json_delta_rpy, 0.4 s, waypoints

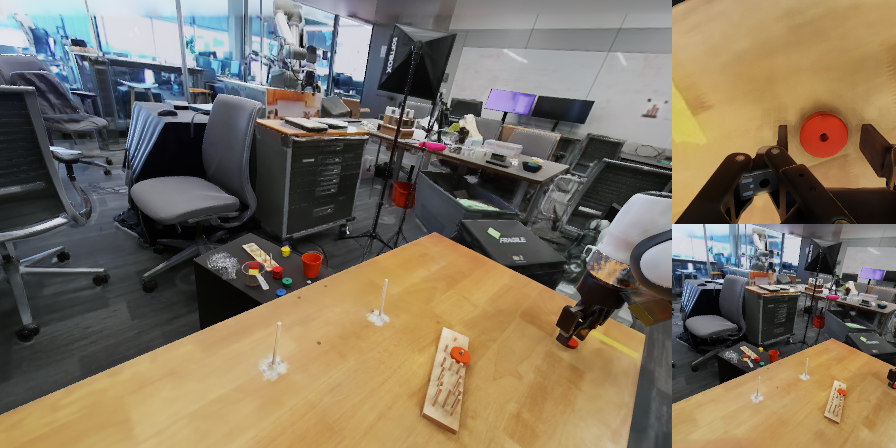R 456 -265 17, -1 0 -100, 32 95 0, 58. Camera 447 486 466, 67 -59 -44, -61 -78 12

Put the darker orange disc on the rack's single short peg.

{"arm": {"position": {"x": 1.2, "y": -0.1, "z": -2.1}, "rotation": {"roll": -0.3, "pitch": 0.1, "yaw": 0.3}, "grip": 0.18}}
